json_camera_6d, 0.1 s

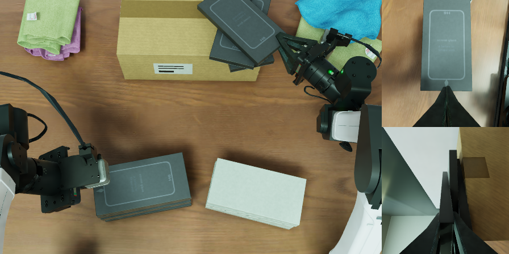R 196 -187 864, -66 -70 27, 0 36 93, 12. L -188 107 753, 51 22 83, 18 92 -35, 0. Camera 904, 0 -35 -94
{"right": {"position": [0.196, -0.187, 0.864], "rotation": [0.750, -0.619, 0.233, 0.002, 0.356, 0.935], "gripper": 0.012}, "left": {"position": [-0.188, 0.107, 0.753], "rotation": [0.841, -0.333, -0.426, 0.185, 0.918, -0.352], "gripper": 0.000}}

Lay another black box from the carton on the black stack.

{"right": {"position": [0.191, -0.192, 0.829], "rotation": [0.733, -0.644, 0.221, -0.002, 0.323, 0.946], "gripper": 0.000}, "left": {"position": [-0.188, 0.107, 0.753], "rotation": [0.841, -0.333, -0.426, 0.185, 0.917, -0.352], "gripper": 0.000}}
